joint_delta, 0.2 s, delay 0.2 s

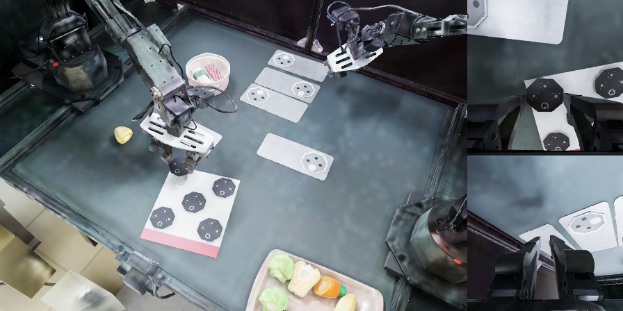R joints -47 15 21 24 23 -35, 328 -105 54, 27 46 -84, -86 50 0, 10. L joints -14 20 11 0 59 -109, -109 68 40, 0 2 -100, 7 -100 -2, 46. Camera -434 -263 683, 51 31 -81, 52 -86 0

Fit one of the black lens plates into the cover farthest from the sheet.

R500500500500500500499 L577480503502507758496
